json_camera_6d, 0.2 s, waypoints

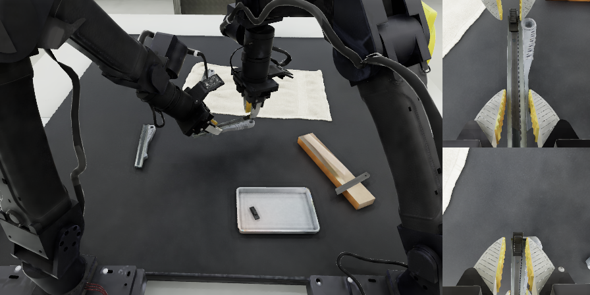R 70 -87 707, -3 73 68, 44 62 -65, 18. L -16 -48 680, 61 35 71, 42 63 -66, 22. Camera 509, 0 -73 -69
{"right": {"position": [0.070, -0.087, 0.707], "rotation": [0.898, -0.276, 0.343, 0.439, 0.622, -0.648], "gripper": 0.018}, "left": {"position": [-0.016, -0.048, 0.680], "rotation": [0.677, -0.698, -0.235, 0.416, 0.625, -0.661], "gripper": 0.022}}

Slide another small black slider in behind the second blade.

{"right": {"position": [0.085, -0.089, 0.712], "rotation": [0.901, -0.288, 0.324, 0.434, 0.623, -0.651], "gripper": 0.019}, "left": {"position": [-0.016, -0.048, 0.680], "rotation": [0.678, -0.696, -0.236, 0.417, 0.628, -0.656], "gripper": 0.000}}
